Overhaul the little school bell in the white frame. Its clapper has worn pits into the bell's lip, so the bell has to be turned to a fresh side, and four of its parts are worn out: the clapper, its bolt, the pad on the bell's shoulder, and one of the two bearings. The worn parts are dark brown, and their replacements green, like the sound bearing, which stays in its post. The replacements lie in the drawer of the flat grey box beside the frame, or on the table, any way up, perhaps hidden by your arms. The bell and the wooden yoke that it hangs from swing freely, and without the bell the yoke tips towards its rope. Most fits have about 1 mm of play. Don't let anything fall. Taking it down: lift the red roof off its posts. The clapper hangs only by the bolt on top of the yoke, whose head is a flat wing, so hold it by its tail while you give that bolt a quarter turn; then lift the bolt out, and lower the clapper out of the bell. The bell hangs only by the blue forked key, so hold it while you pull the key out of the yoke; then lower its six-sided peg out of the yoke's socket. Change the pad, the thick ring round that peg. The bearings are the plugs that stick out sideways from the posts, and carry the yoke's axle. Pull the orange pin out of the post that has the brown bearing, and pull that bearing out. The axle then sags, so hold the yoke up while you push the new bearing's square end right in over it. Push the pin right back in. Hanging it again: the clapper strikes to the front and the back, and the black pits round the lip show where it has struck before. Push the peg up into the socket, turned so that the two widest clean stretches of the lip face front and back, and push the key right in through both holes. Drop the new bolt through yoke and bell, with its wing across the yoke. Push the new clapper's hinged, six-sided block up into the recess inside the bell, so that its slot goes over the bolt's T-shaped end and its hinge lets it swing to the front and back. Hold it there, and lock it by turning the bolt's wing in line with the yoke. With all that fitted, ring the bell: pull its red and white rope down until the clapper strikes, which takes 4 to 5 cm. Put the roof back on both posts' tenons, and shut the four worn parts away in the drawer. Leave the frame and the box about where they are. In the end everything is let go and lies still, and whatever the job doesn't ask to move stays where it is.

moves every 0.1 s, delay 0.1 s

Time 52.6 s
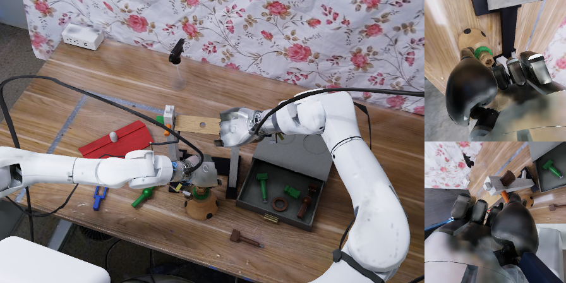C556 R513752422505590543599500489025e563683320 L489805414486598517583502556055e372737388

R500506501 L502465502
L502470503
L502478503
L501489502
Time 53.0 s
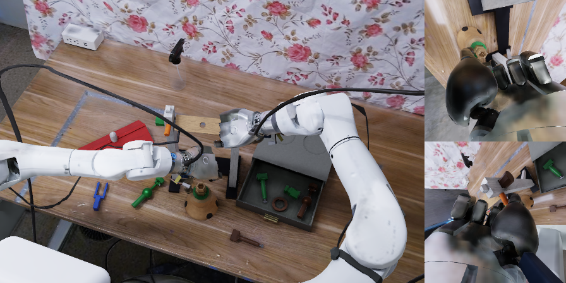C556 R513754422505590542599500489025e563684321 L489795414486598517583502556055e372734389

L501494501
L500497500
L500498500
L500498501
L500498501
L500498501
hold
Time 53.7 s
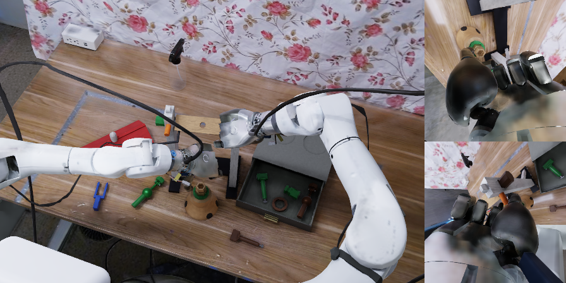C556 R513754422505590542599500489025e563684321 L489793415486597518583501556055e372733390

hold
R500500500500500500486
R500500500500500500486
R500500500500500500494
